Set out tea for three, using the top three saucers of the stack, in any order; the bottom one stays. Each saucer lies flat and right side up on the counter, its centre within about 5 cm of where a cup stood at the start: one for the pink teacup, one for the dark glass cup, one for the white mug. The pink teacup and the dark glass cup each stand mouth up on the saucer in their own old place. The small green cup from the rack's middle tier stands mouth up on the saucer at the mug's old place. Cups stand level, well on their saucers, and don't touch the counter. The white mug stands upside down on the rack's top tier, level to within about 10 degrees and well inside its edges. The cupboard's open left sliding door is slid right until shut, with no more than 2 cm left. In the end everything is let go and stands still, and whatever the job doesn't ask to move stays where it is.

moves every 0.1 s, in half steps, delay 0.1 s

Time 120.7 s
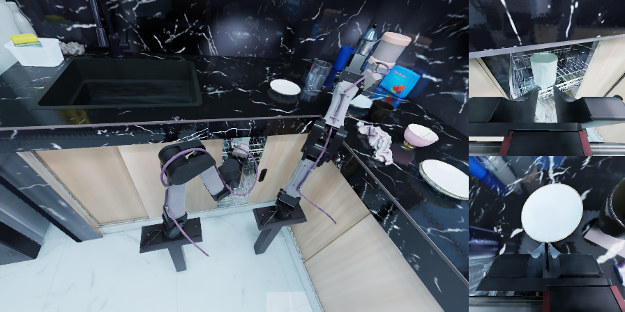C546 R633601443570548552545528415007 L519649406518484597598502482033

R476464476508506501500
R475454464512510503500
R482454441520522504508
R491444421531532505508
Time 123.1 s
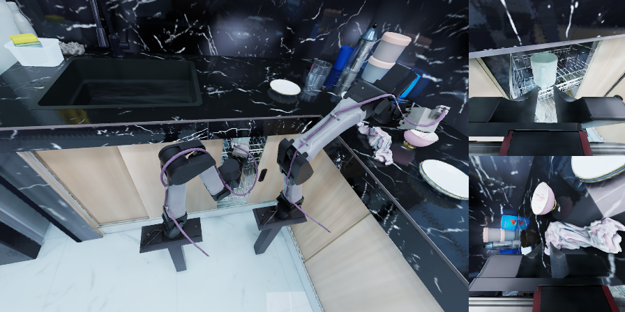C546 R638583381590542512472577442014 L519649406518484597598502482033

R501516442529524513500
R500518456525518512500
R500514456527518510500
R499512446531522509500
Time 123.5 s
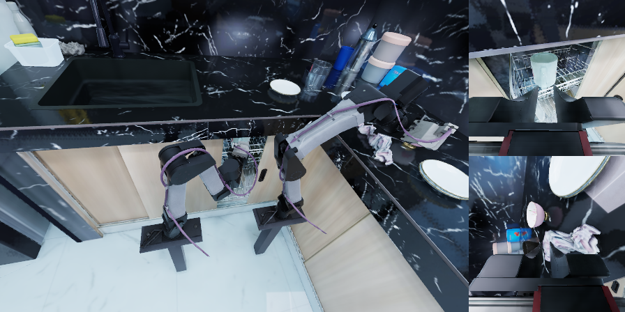C546 R639584370589545504461581456014 L519649406518484597598502482033

R498512460525516510500
R498512460529516507500
R501510450531522507500
R503508464525518508500
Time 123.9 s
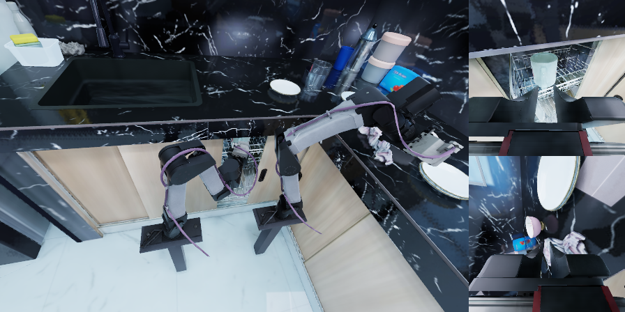C546 R640585359587548496453584473014 L519649406518484597598502482033

R505510463527518508500
R507506449531522505500
R504504459526518504500
R513508469524514502500
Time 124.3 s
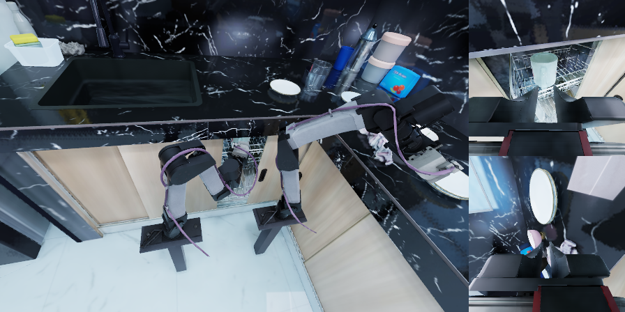C546 R641586349584553489446584491014 L519649406518484597598502482033

R518512474522512500500
R516512474518512500500
R523518486514508501500
R529526491510504503500
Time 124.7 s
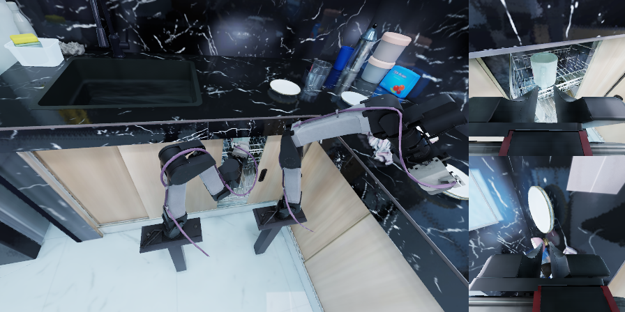C546 R643587344583554487445584502014 L519649406518484597598502482033

R530532493508502503500
R526532496508502503500
R520530498506502503500
R516526499506502503500
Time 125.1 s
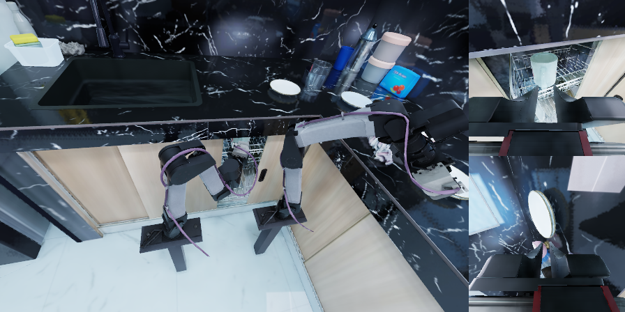C546 R647589342583554487446584505014 L519649406518484597598502482033

R516526501506502503500
R518526500504500504500
R520528500505500506500
R516528499505502506500
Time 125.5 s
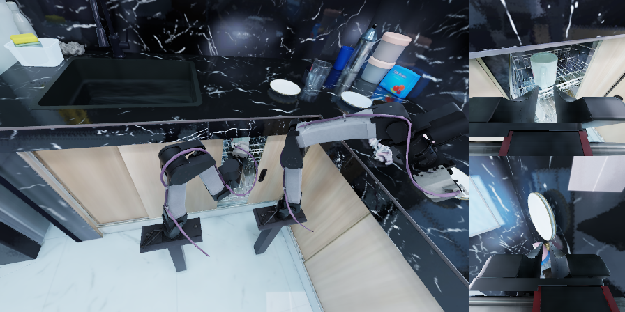C546 R649590342583554487446584506014 L519649406518484597598502482033

R512524501
R506520501
R506518503
R506518503
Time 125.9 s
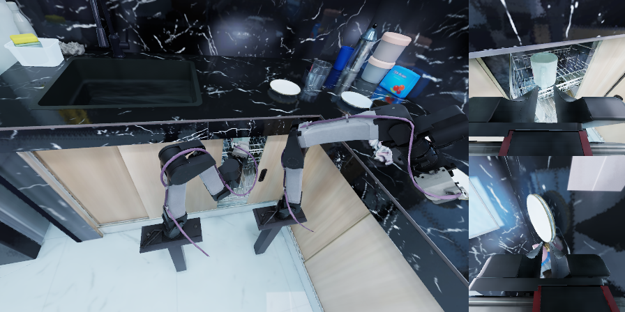C546 R650591341582555487445583506014 L519649406518484597598502482033

R506518503
R502514504
R500506502
hold
